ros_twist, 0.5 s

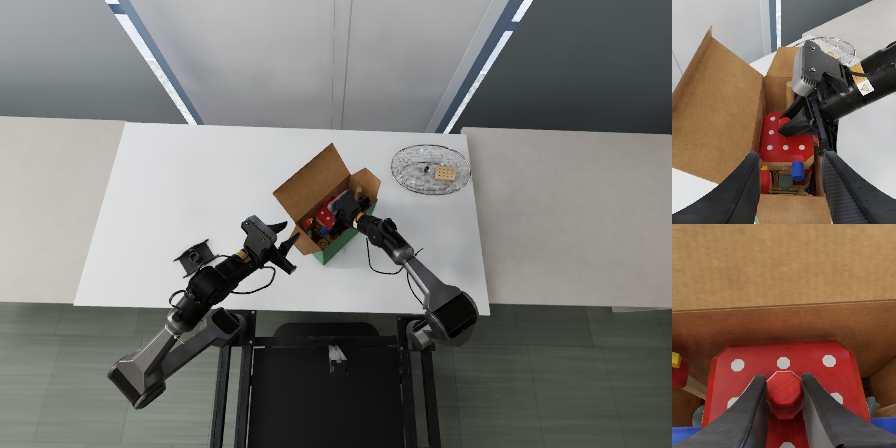R 354 -15 206, 51 53 -68, 72 -69 0, 20. L 223 101 379, 67 -58 -47, -66 -75 -1, 38. Camera 0 0 1108, 32 -2 -95, 3 -100 3

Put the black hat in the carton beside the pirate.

right_twist: {linear: {x: 0.000, y: 0.000, z: 0.000}, angular: {x: 0.00, y: -0.01, z: 0.00}}
right_gripper: {position: 0.044}
left_twist: {linear: {x: 0.030, y: 0.075, z: -0.057}, angular: {x: 0.07, y: 0.14, z: 0.16}}
left_gripper: {position: 0.043}
